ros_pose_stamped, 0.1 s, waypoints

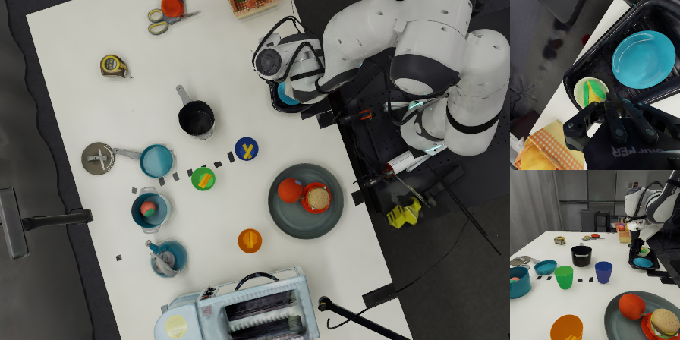R 353 -346 44, -25 -21 -94, 72 61 -33, 15. Camera 586 53 1369, -3 -8 -100, -95 32 0
pose: {position: {x: 0.3532, y: -0.3457, z: 0.0440}, orientation: {x: -0.414, y: -0.895, z: 0.152, w: 0.070}}
gripper: {position: 0.0148}

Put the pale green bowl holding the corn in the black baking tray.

pose: {position: {x: 0.3569, y: -0.3455, z: 0.0729}, orientation: {x: -0.357, y: -0.922, z: 0.121, w: 0.085}}
gripper: {position: 0.0155}
